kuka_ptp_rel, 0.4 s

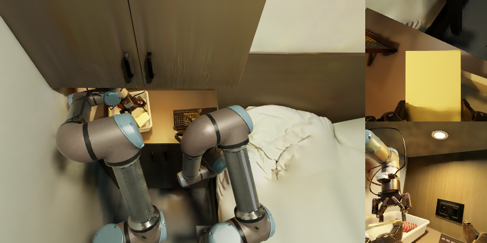R joints -69 -137 -133 93 106 173, 544 -57 178, 79 61 4, 60 -79 14, 88. L joints -71 -121 -86 -77 68 -11, 649 174 90, -9 -43 -90, -55 77 -31, 79. Camera -87 -41 1088, 57 -2 -82, -2 -100 2

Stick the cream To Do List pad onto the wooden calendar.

R: PTP_REL {A1 1.63, A2 -3.27, A3 1.09, A4 7.44, A5 -2.49, A6 4.55}
L: PTP_REL {A1 -2.80, A2 -4.28, A3 4.32, A4 -19.85, A5 -9.40, A6 2.68}
L: GRIP(38.3)
